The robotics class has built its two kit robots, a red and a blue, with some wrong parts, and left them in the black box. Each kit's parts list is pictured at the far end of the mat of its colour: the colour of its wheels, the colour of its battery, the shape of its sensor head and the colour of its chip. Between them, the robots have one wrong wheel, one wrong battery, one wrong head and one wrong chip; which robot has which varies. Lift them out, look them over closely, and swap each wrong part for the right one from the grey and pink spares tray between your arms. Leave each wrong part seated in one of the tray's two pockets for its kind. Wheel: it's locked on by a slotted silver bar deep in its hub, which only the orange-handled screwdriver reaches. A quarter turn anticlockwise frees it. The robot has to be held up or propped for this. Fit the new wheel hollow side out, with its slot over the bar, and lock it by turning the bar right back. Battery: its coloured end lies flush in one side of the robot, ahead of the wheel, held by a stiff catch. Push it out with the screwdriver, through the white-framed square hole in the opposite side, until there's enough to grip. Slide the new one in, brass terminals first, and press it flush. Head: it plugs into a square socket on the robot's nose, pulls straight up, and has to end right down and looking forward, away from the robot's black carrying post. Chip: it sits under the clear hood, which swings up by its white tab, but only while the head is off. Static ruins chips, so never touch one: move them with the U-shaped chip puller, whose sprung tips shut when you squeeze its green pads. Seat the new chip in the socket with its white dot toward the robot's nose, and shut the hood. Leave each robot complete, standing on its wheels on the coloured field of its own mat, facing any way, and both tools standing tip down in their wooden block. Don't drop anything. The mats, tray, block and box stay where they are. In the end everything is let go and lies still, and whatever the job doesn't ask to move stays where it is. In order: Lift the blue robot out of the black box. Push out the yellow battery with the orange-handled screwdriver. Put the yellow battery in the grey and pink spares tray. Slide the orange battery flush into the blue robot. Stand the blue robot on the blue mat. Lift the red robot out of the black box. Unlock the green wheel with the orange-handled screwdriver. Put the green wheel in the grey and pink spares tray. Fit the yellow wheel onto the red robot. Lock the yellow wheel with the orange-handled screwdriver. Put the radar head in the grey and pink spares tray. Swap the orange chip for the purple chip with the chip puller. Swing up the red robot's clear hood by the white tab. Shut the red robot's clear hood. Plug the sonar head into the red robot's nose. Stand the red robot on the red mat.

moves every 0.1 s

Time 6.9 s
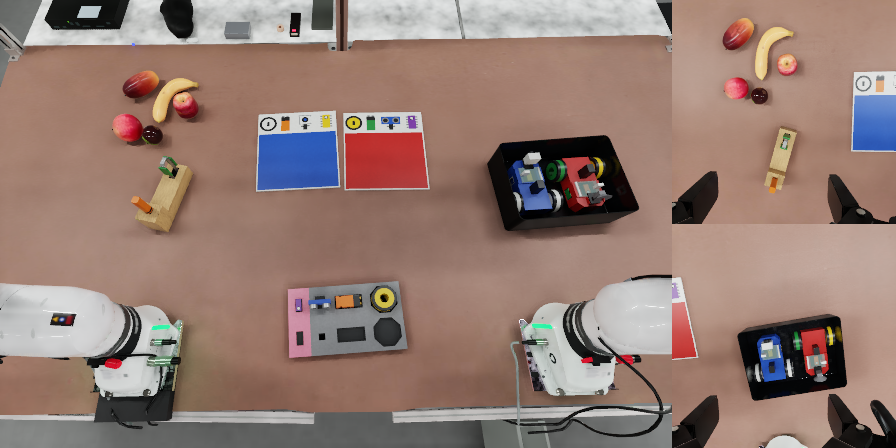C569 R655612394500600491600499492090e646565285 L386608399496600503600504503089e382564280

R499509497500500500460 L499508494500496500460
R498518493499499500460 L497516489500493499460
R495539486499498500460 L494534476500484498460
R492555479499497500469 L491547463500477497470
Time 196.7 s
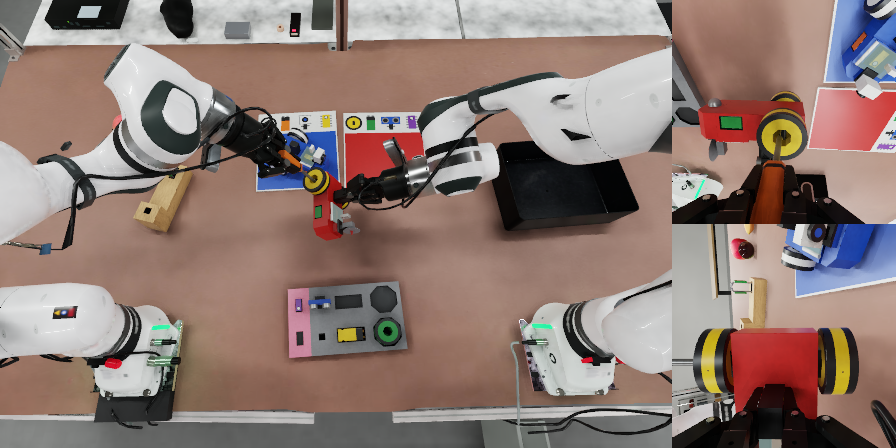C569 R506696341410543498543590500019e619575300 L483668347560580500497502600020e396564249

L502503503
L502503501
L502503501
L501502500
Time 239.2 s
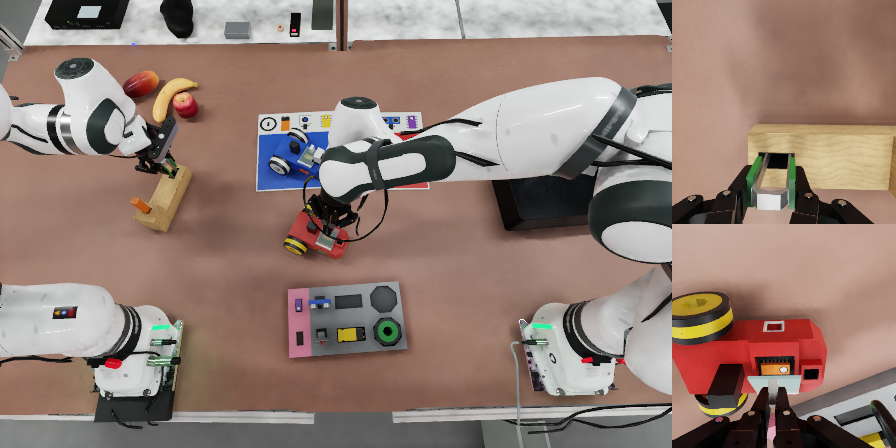C569 R499712324483592465590499455009e597586296 L383716375500600500475501403037e380567290

R507489487526503487492
R507490486526502487492
R506491486526502487492
R505491485525502488492
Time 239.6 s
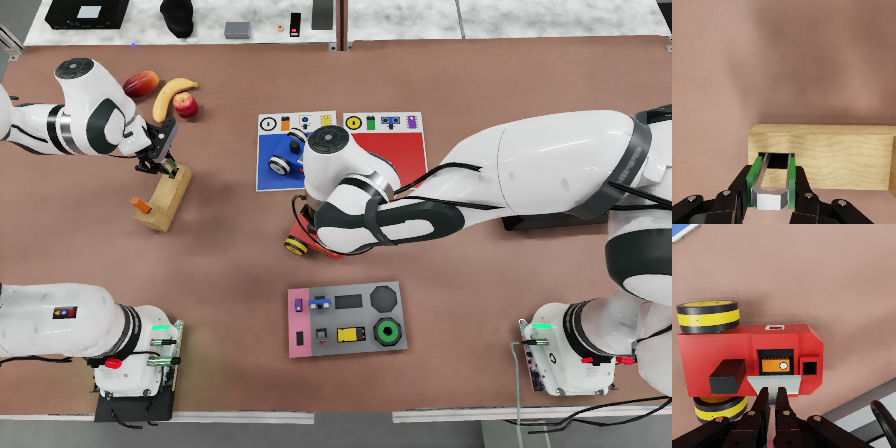C569 R498711321497600491589499455009e594583285 L383716375500600500475501403037e380567290

R504493485525502488492
R503493485524502489492
R502493484524502488492
R500494485524502487492
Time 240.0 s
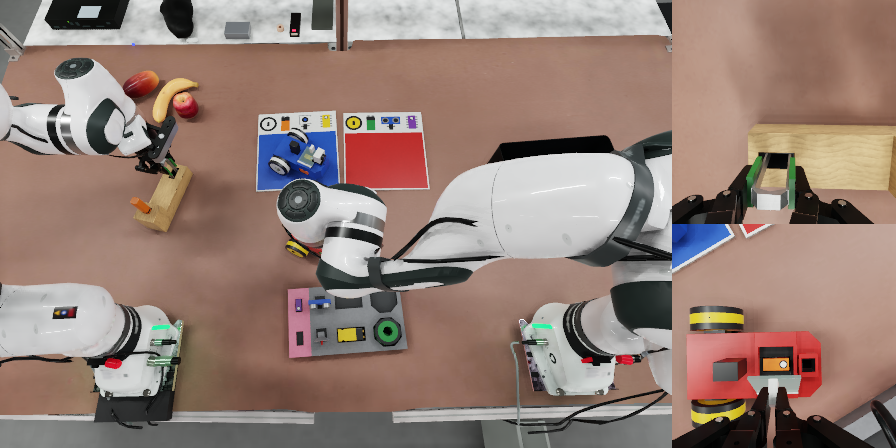C569 R498710316509598516589499455009e591583276 L383716375500600500475501403037e380567290

R497495488525502487492
R493497491526501487492
R490499494527501488492
R489500494527501488492
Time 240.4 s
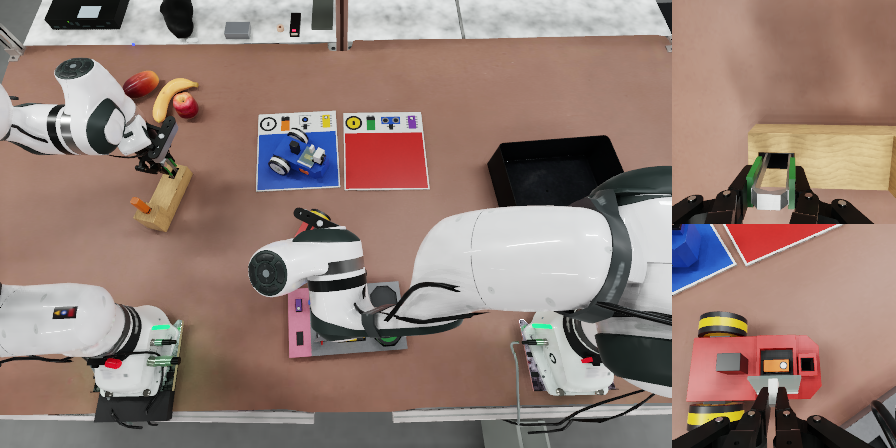C569 R498710312521591537589498454009e586586268 L383716375500600500475501403037e380567290

R489501494527501488492
R489503494528501488492
R490504496526501489492
R490505497523500490492
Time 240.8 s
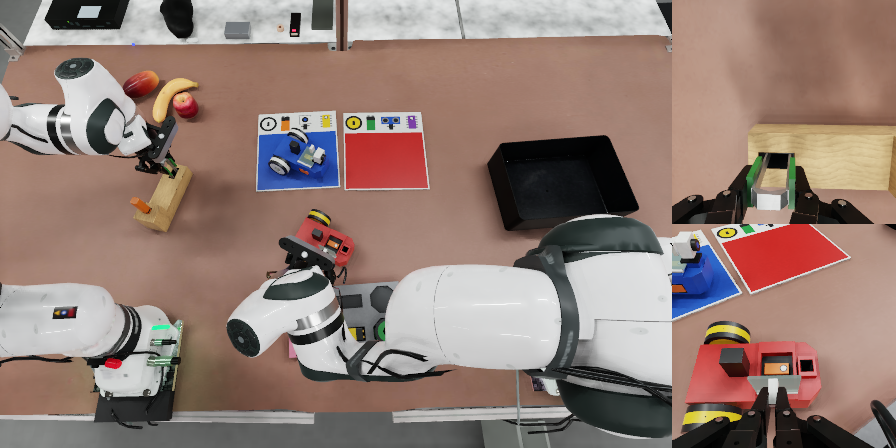C569 R497711308533573560589498454009e577597258 L383716375500600500475501403037e380567290

R491505499519500492492
R491505500516500493492
R492503502511500496492
R494502504508500498492
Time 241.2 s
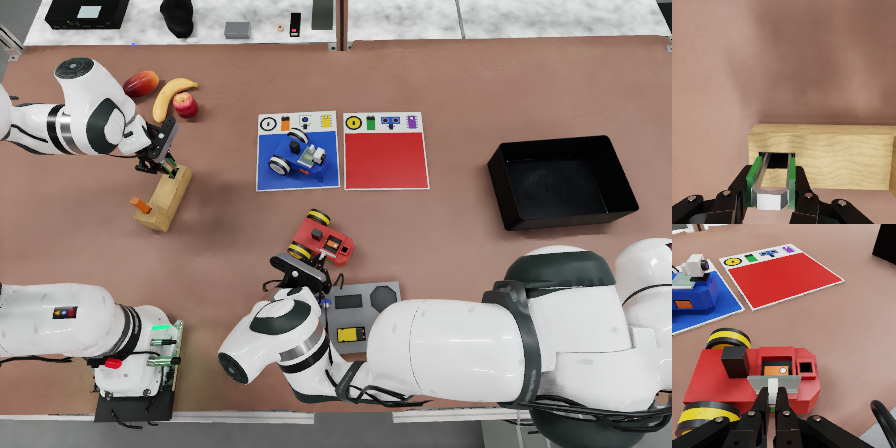C569 R496712307538561569588498453009e573606253 L383716375500600501475501403037e380567290

R495501504505500499522
R495501505503499500522
R496501505503499500522
R497500505502499500512
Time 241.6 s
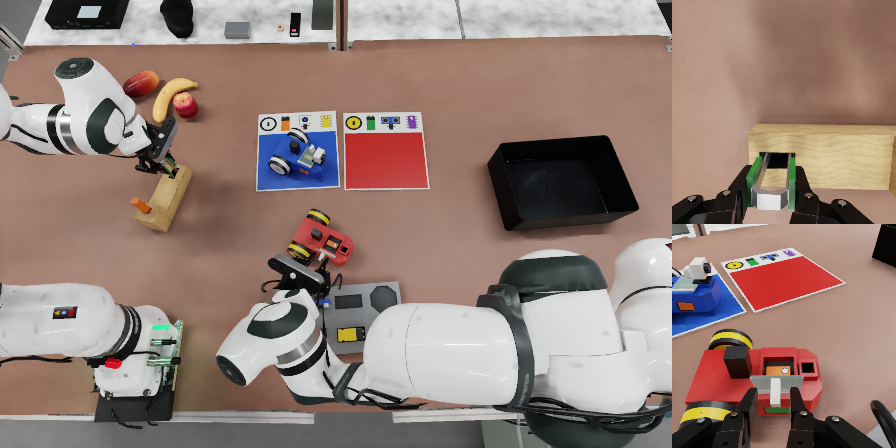C569 R495712307538560570588499453031e572608252 L383716375500600501475501403037e380567290

R498500504
R499500502
hold
hold
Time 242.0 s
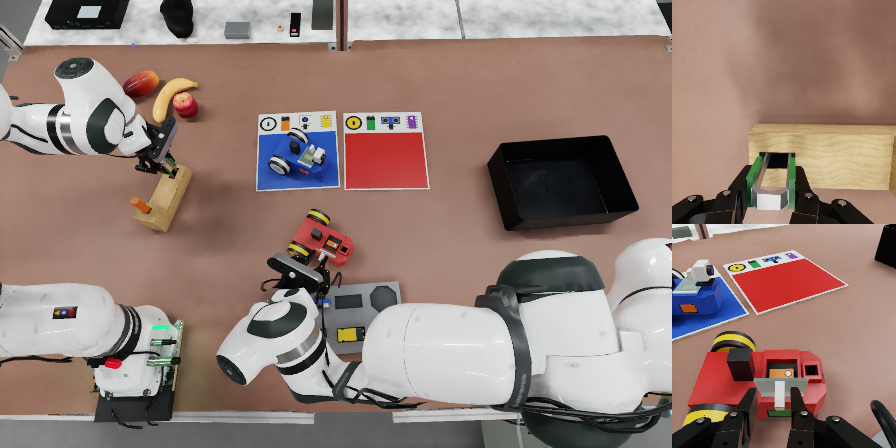C569 R494712308538559571589499454031e572609252 L383716375501600500475501403037e380567290

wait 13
R497495493 L499495500
R494490487 L499490500
R490483480 L499481500
R488478474 L499472498
R492467475498501501512 L500463496
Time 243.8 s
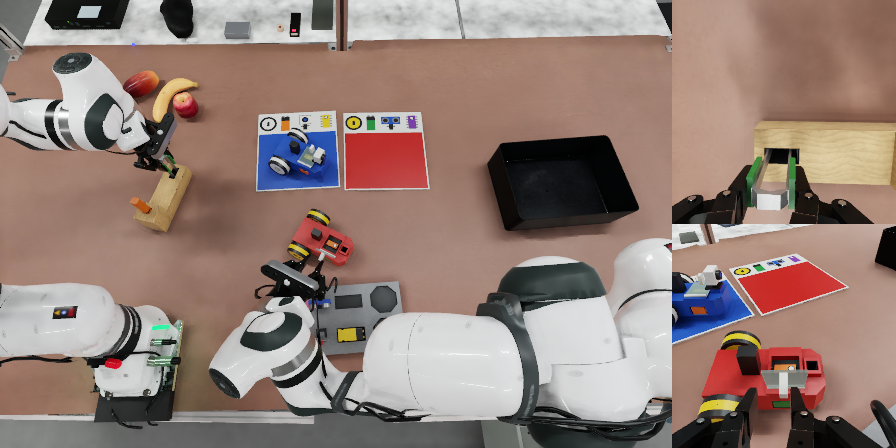C569 R491707303536558573589501455031e572608251 L383713377500600500476500403037e380566289

R496458478495502502512 L500458495
R508440488489502504511 L501455494
R520423497484503506500 L501455493
R536414505479502507500 L506449491500501499500
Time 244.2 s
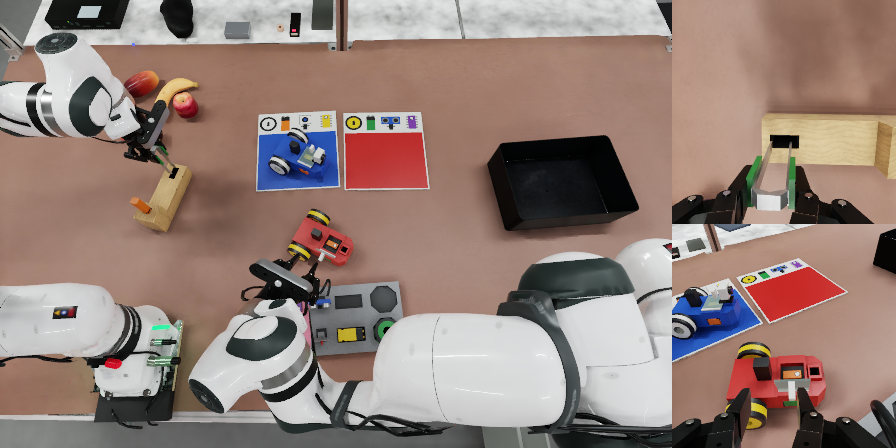C569 R489691301533563570588505454042e577600251 L382703377499600500476500403037e381564281

R551412510475502508500 L510444489
R570428516473501508500 L522432484500503499500
R582444519473500510500 L533423479500504499500
R594469521474499510500 L550424471501505499500
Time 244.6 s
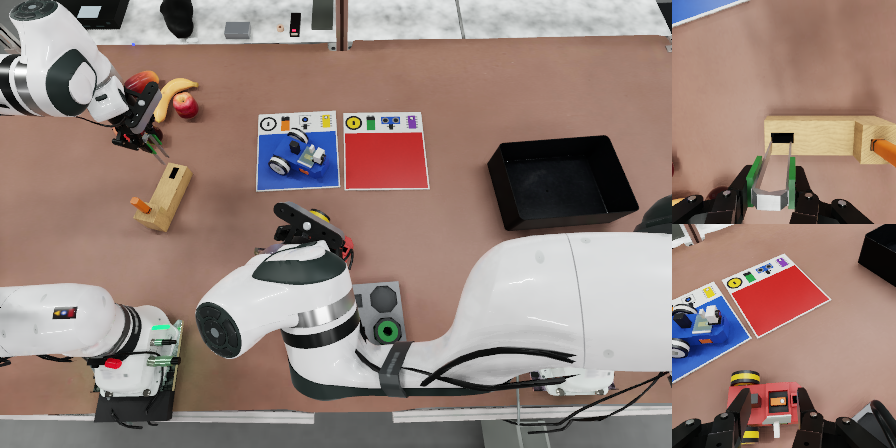C569 R500669308530576557586504449042e594580260 L386688375499600499474499403037e382562271

R600486522475498510500 L562429465501505499500
R603499521476498510500 L573448458501505499500
R603503521477498511500 L579464455500504498500
R600504520478498512500 L582481454500504498500
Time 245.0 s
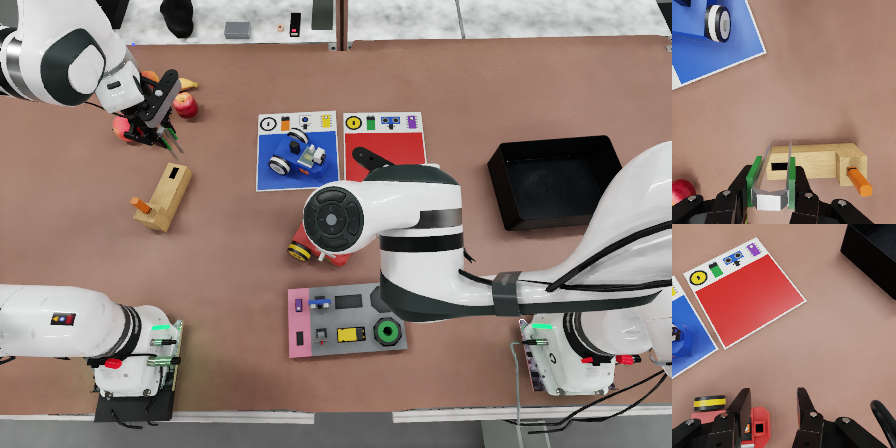C569 R530665321523589539585501447042e626565270 L409669365499600500469499405037e385562255

R598502520478498513500 L582492453500504498500
R595499519478498513500 L581499452500504499500
R593497519479498514500 L579500452499503499500
R588496518480498514500 L578499452499503499500
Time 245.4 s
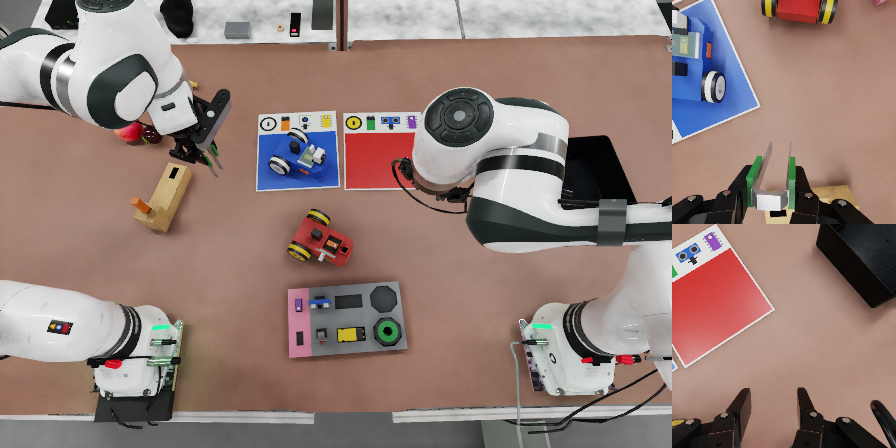C569 R558666332516597520584498445042e653564274 L435669353499600500465499406037e386563250

R583496517481498515500 L578497453500503498500
R570495513484498514500 L579495456500503498500
R558495509486498513500 L581495458499503498500
R541494503490498511500 L584497460499503498500
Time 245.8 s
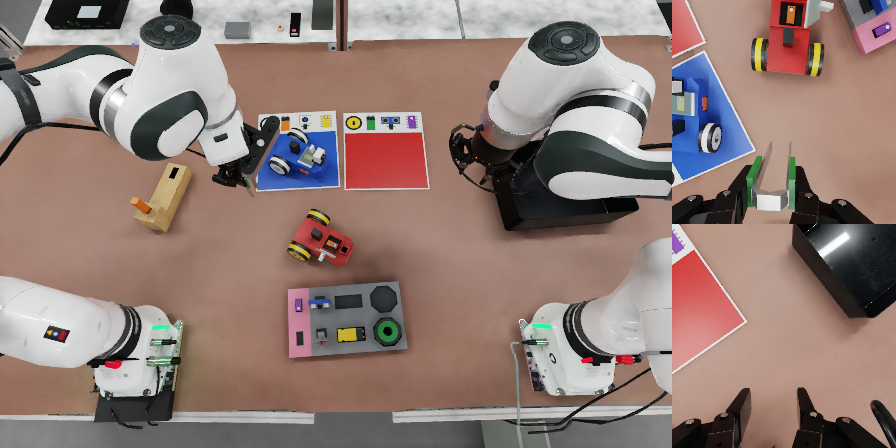C569 R581667341507600506583498444042e672568272 L458668339499600501461501408037e387563250

R529494499492498508500 L586500461497503498500
R515493494495497506500 L587509463497504498500
R507493491496497504500 L586516465497504498500
R502493490497497504500 L577534471497504499500
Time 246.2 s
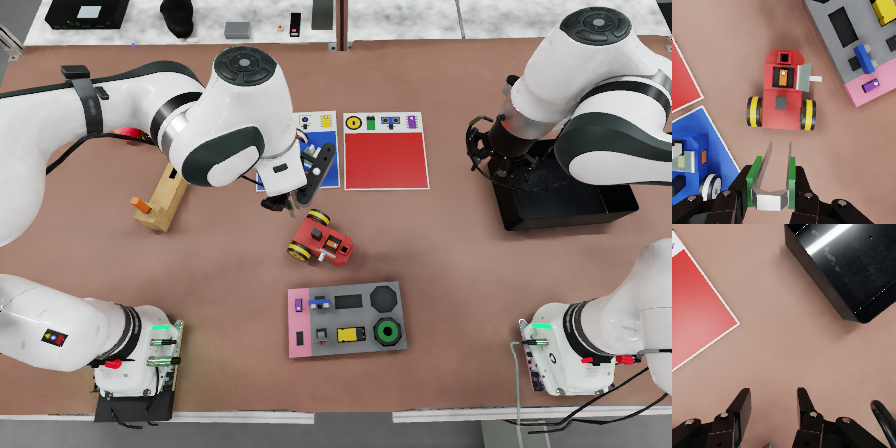C569 R586667342503600502583498445042e678570271 L483670326500600501458501409037e392563257

R502493491498498503500 L567549476498504500500
R502492491498498503500 L552558483497504500500
R502492492498498503500 L540560488497503499500
R502492493499498503500 L527553493497503499500
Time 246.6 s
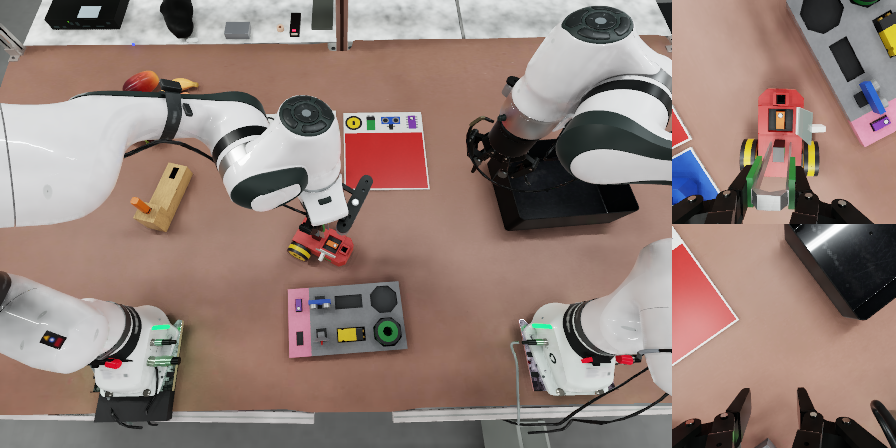C569 R586667341502600500584498445042e678570270 L498686320500600499455499411037e399565274

R502493495500499503500 L519545497
R502496496 L512534499
R501499497 L508526500
L505515501
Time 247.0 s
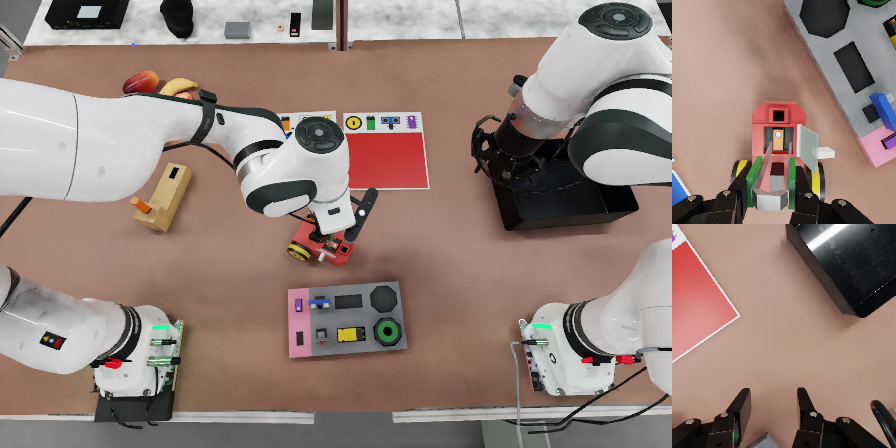C569 R586665340500600500584500446042e681571268 L501696319501600496455497411037e403568284

L503507502
R499502502 L502502503503501501500
R499501502 L502500503503501501500
R499501503 L502500502
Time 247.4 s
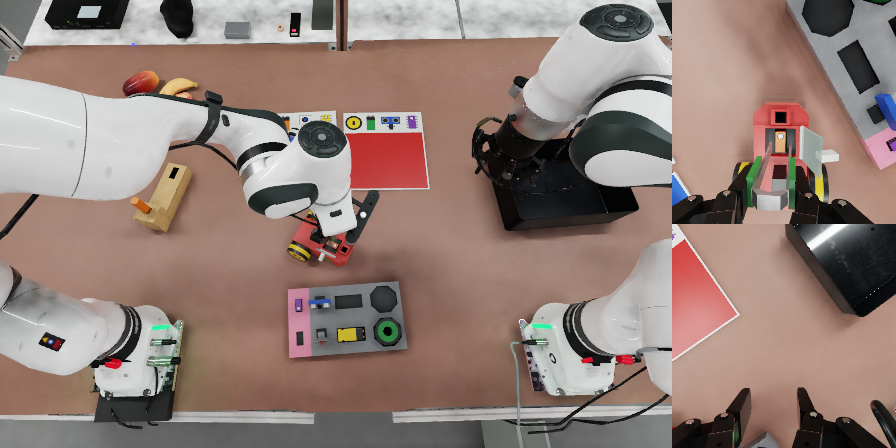C569 R587665339500600500584500446042e681571268 L501698319501600498454498411037e404569285

R499501503
R499501503
R499501503
R499501503
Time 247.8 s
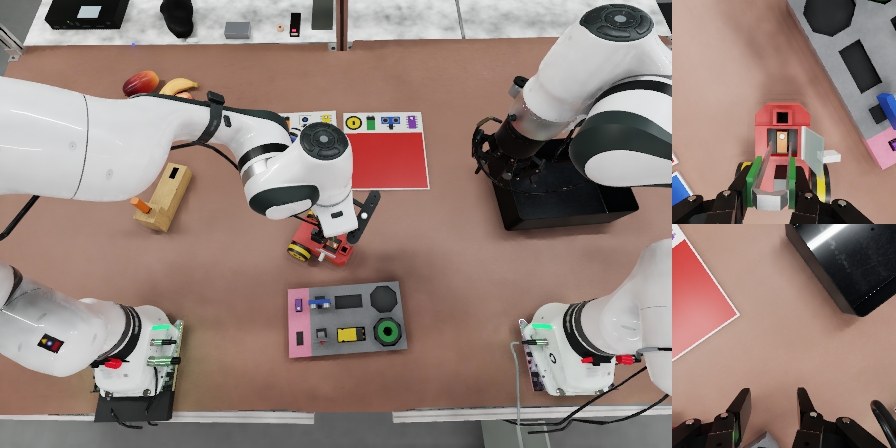C569 R587665339500600500584500446042e681571268 L502698320500600499454499411037e405569285

R499501503
R499501503
R499501503
R499501503
R499501503
R499501503
R499501502
R499500502
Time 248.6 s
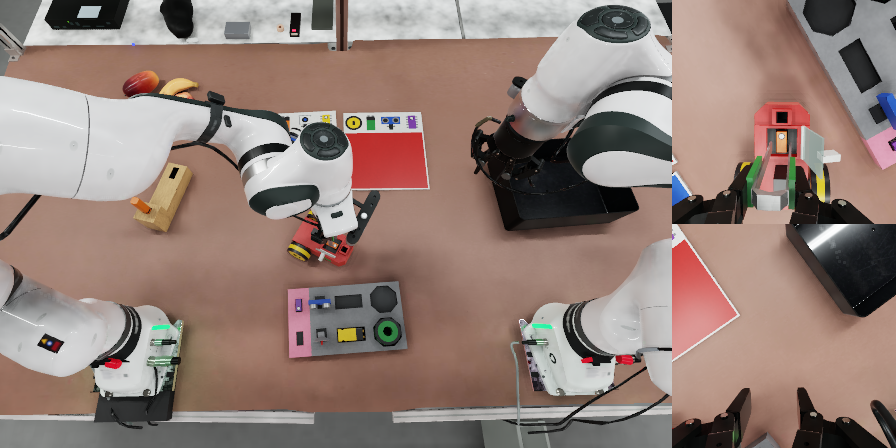C569 R586666339500600500584500446042e681571268 L502698320500600498454499411037e405569286

R499499502
R500498501
R500498501
hold
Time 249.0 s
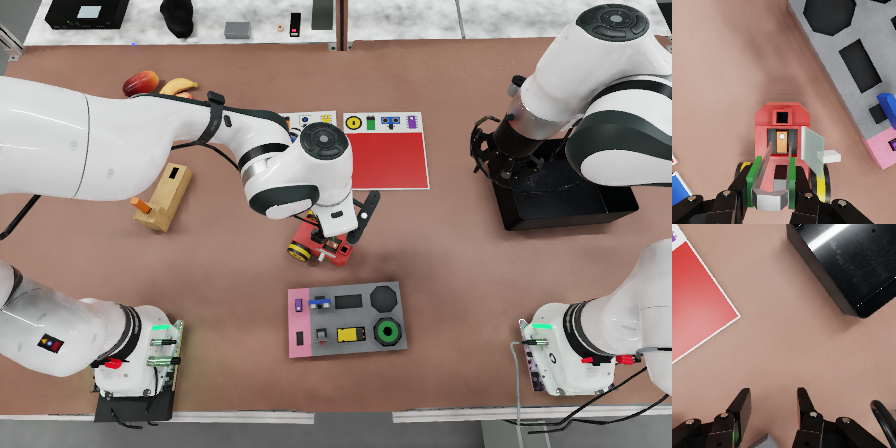C569 R586665340500600501584500446042e680571268 L502698320500600498454499411037e405569286

hold
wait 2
L499504498503500500500
L498509497505501501500
L499513496504500500500
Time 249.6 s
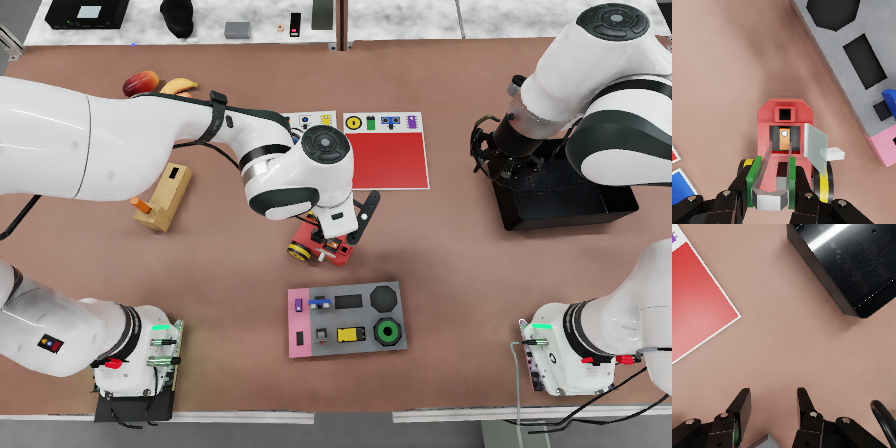C569 R586665340500600501584500446042e680571268 L501699320499600501454501411037e405569286

L500516494
L500514495
L500510497
L499506498
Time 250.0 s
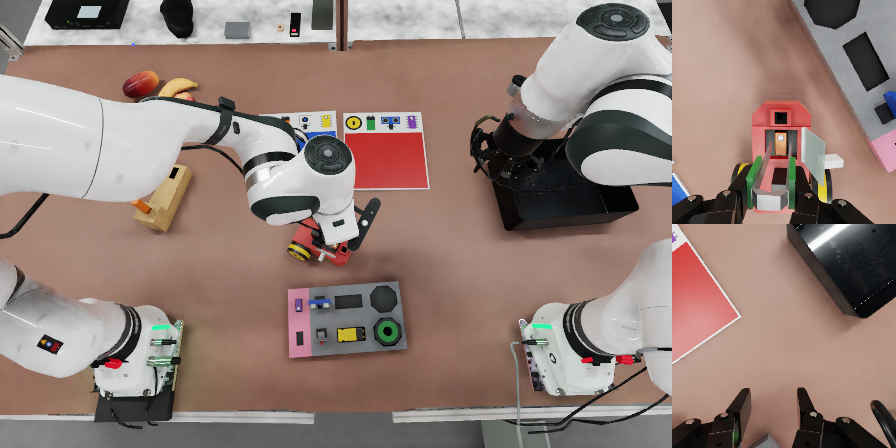C569 R586665340500600501584500446042e680571268 L501702319499600501454501411037e406570287

L499503499
L499502500
L499502500
L498502500
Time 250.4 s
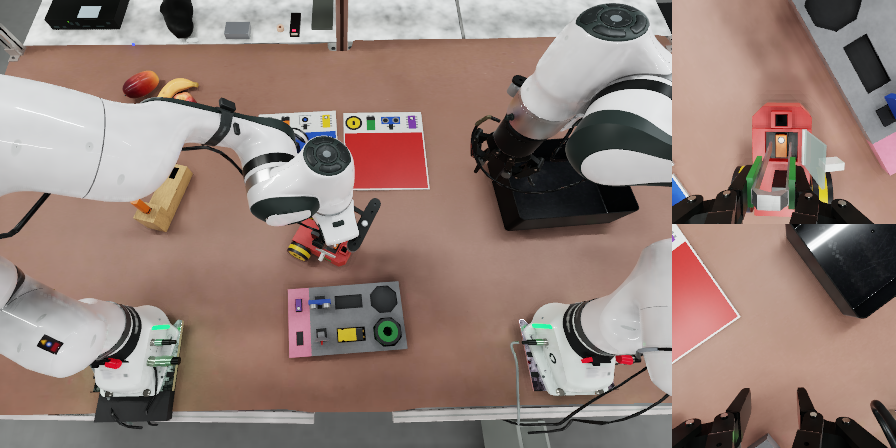C569 R586665340500600500584500446042e680571268 L502702319499600501454501411037e406570288

L498501500
L498499500
L498498500
L498497501
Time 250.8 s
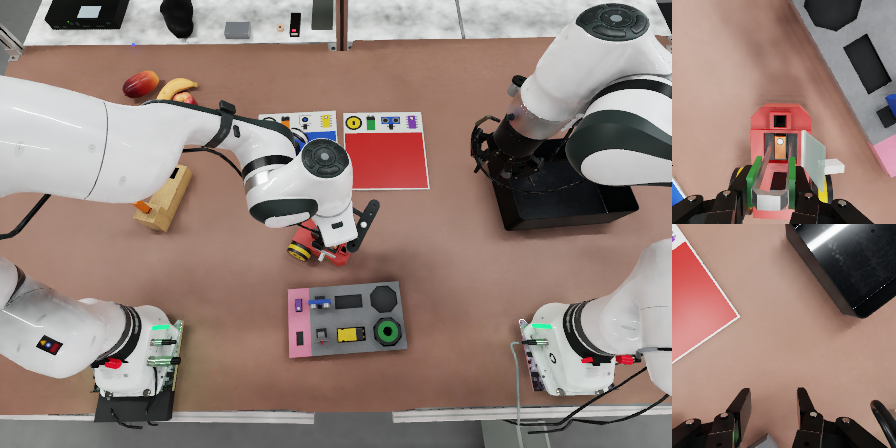C569 R586665340500600500584500446042e680571268 L502703319500600502454501411037e406570287

L498497501
L498497501
L498497501
L499498500
hold
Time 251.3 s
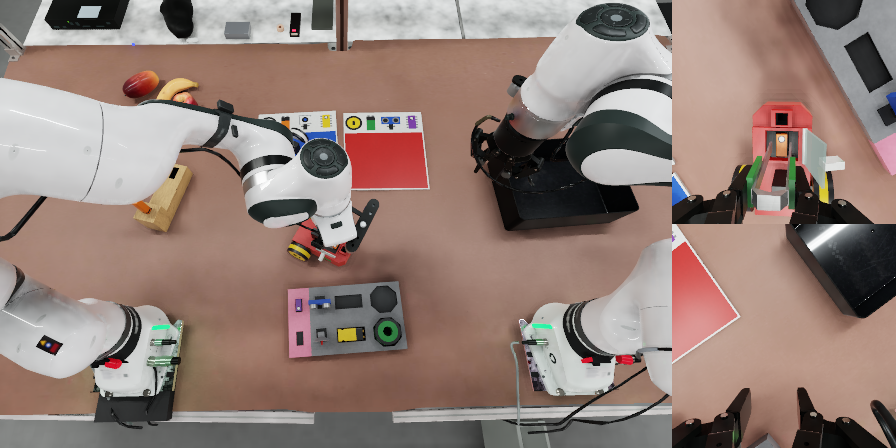C569 R586665340500600500584500446042e680571268 L501703319500600503454503411037e406570287

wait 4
L500502500
L500503500
L500503500
L500504500
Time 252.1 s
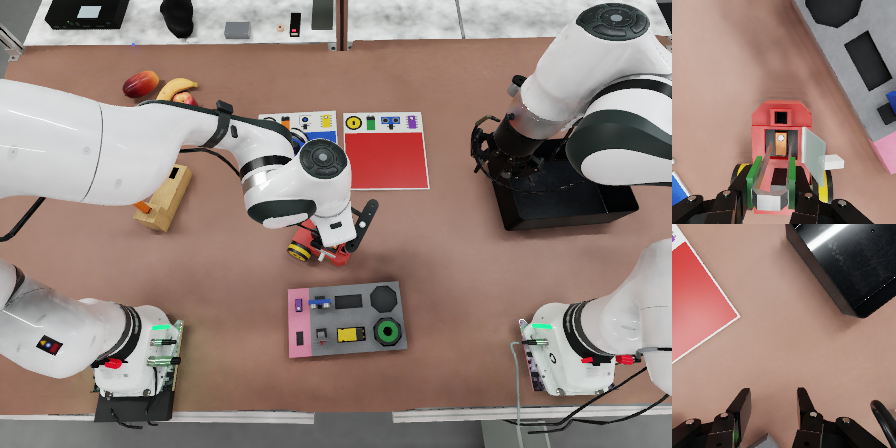C569 R586665340500600500584500446042e680571268 L501703319500600503454502411037e406570286

L501504500
L501504500
L502505500
L502506500
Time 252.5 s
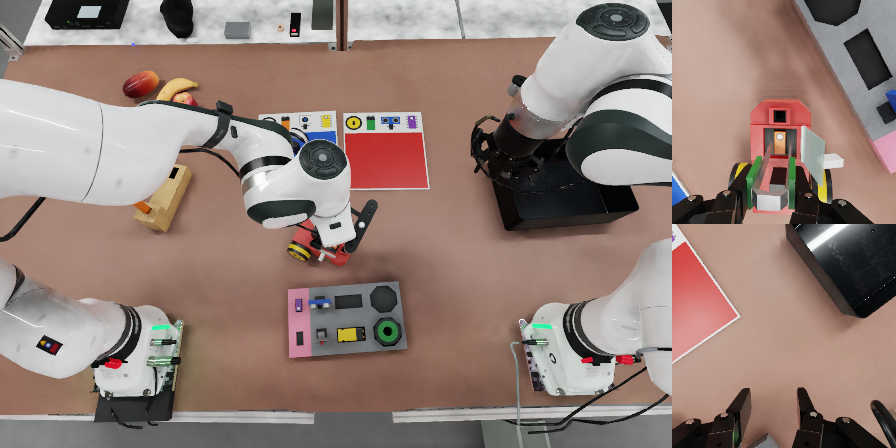C569 R586665340500600500584500446042e680571268 L500703319499600503454502411037e406570286

L503506500
L503507500
L504506500
L504506500
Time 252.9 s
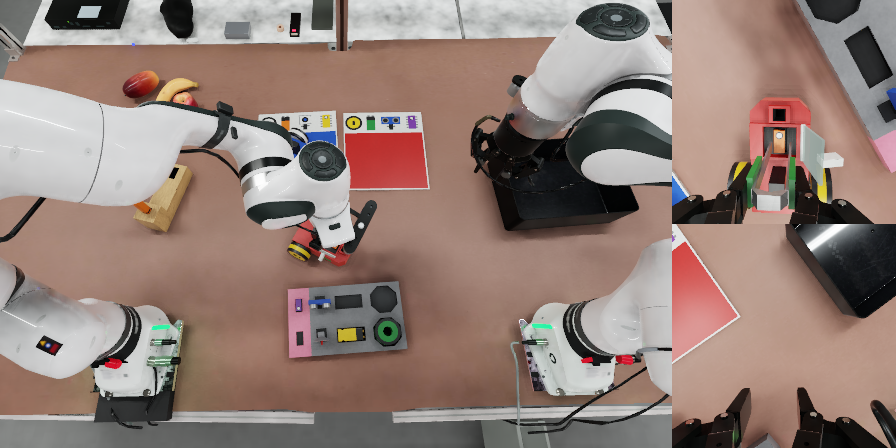C569 R586665340500600500584500446042e680571268 L500704319499600503454502411037e406570286

L505506500
L505505500
L505505499
L504505499
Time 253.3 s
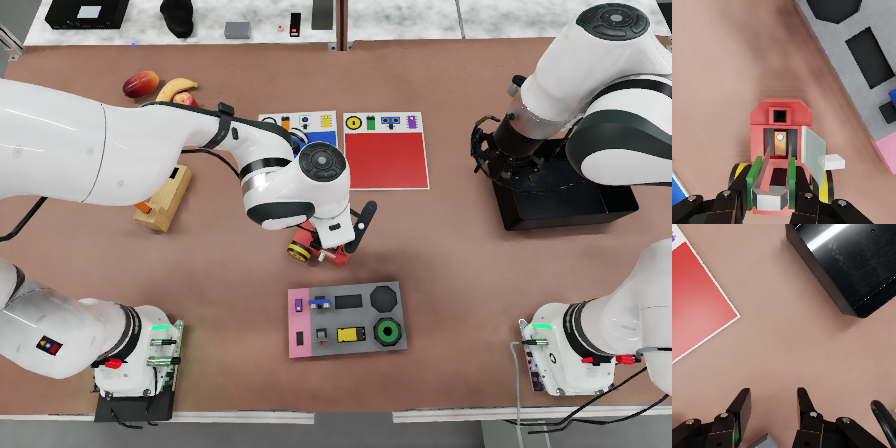C569 R586665340500600500584500446042e680571268 L500704319500600503454503411037e406570287

L503504499
L503502500
L503500501
L502498502
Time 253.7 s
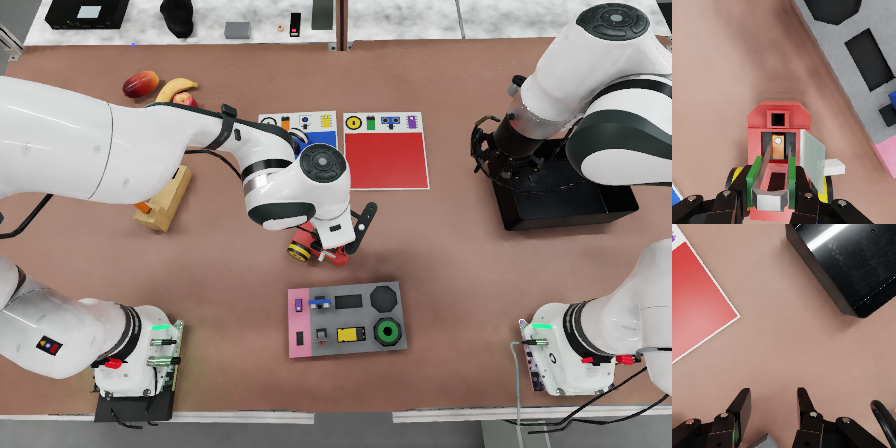C569 R586665340500600500584500446042e680571268 L501706319500600502454502411037e407570288

L502497502
L501498501
hold
hold
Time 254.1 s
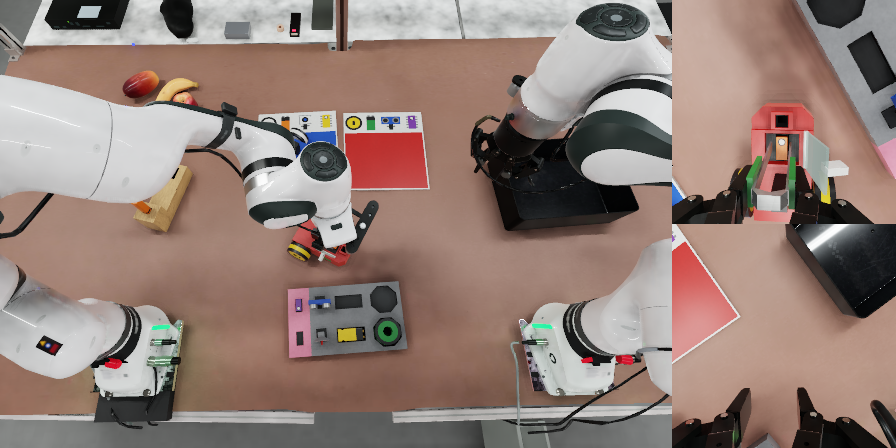C569 R586665340500600500584500446042e680571268 L501705319501600503454502411037e407570288

hold
hold
hold
hold
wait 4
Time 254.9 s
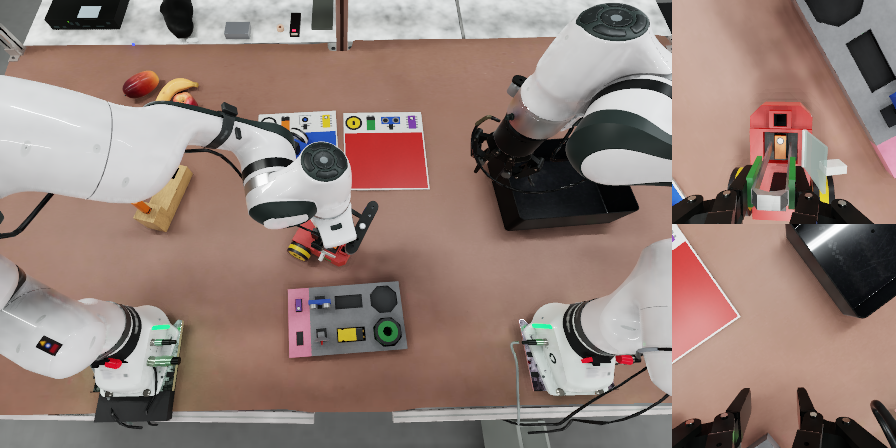C569 R586665340500600500584500446042e680571268 L501705319500600502454502411037e407570288

L500499500500501500483
L500499500500501500483
L500500500500501500484
L500500500500501500492
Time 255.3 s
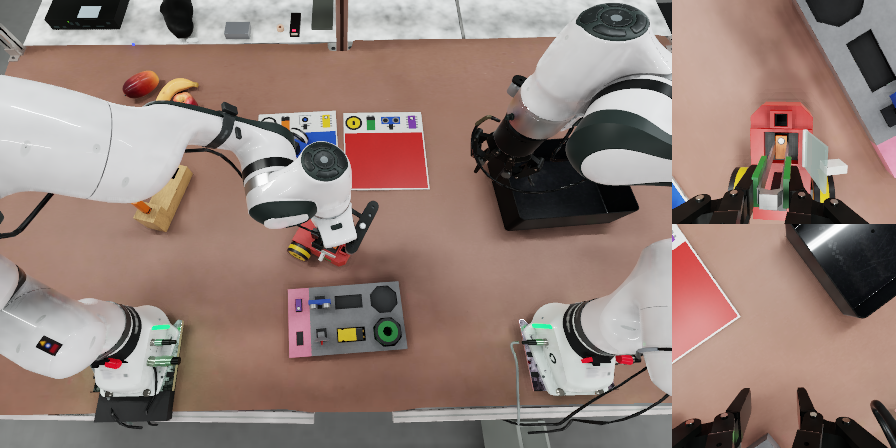C569 R586665340500600500584500446042e680571268 L501705319500600503454502411028e407570288

L500500499500500500492
L500500499500500500492
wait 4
L499496500
L499492500
L499485500
L499478500
L498468499
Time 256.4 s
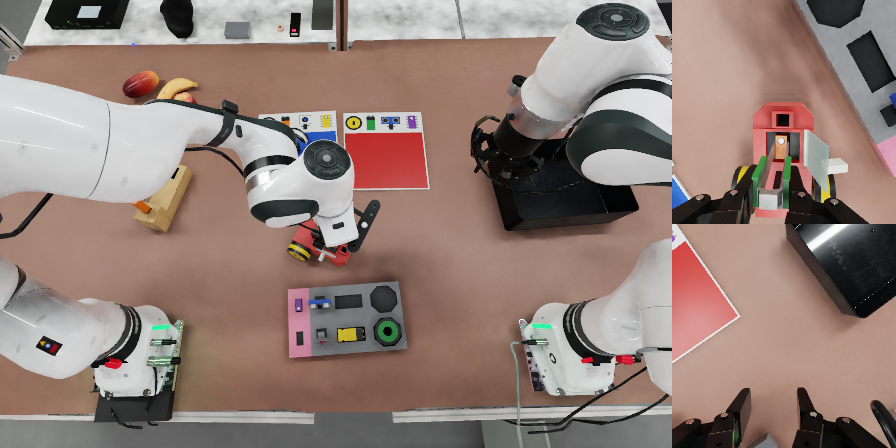C569 R586665340500600500584500446042e680571268 L502704319499600503454502411028e407570288

L497461497500498500490
L493444493500489500490
L491430488500480499490
L488414484501471499490
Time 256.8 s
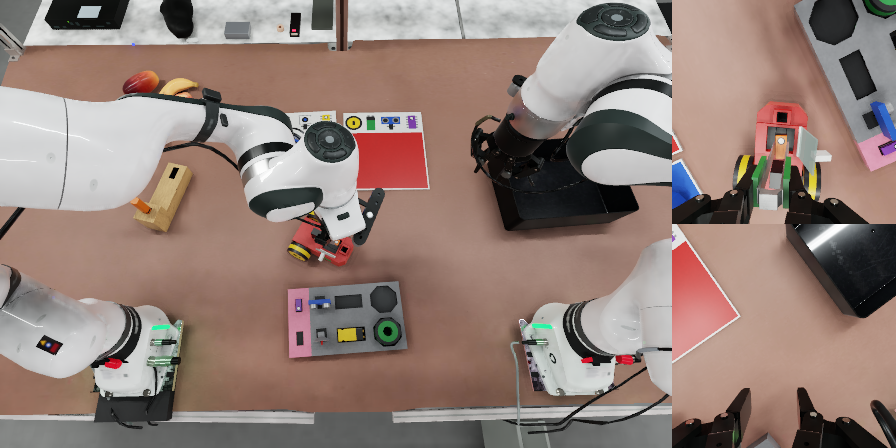C569 R586665340500600500584500446042e680571268 L503692318499600501460500408028e404567281

L486405481502464499490
L484402475502459499490
L483404470501456499490
L480418456501453498490
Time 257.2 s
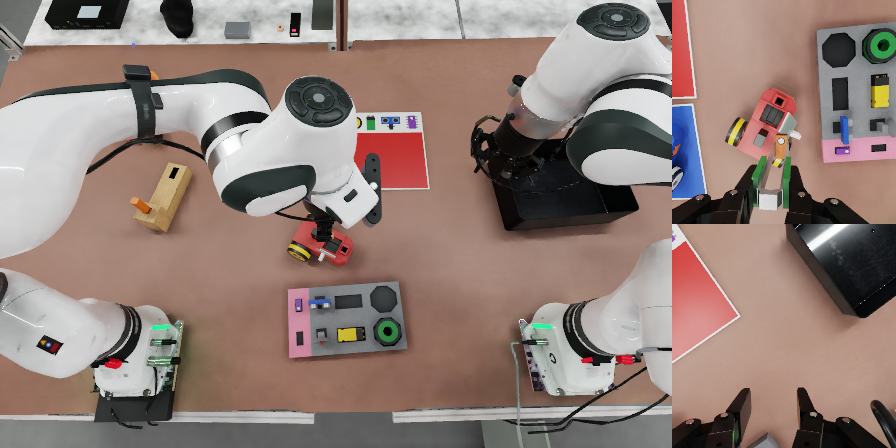C569 R586665340500600500584500446042e680571268 L500665312497600502498501400028e396563263

L478432444500452498490
L473459429500453498490
L470479419501455498490
L468498418501457498490
